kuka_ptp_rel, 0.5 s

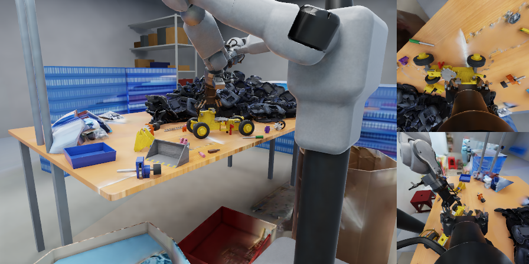R joints -129 -47 90 73 69 -9 -66, 562 -80 214, -1 71 -70, 100 1 0, 87. L joints 126 66 -87 -104 36 -22 34, 531 -33 94, 42 -28 -86, 50 86 -4, 78. Camera -249 853 295, 67 -71 -23, -73 -68 0

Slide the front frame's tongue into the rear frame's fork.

R: GRIP(87.8)
L: PTP_REL {A1 -0.05, A2 0.21, A3 -0.12, A4 -0.29, A5 -0.29, A6 0.31, A7 0.45}
L: GRIP(37.3)
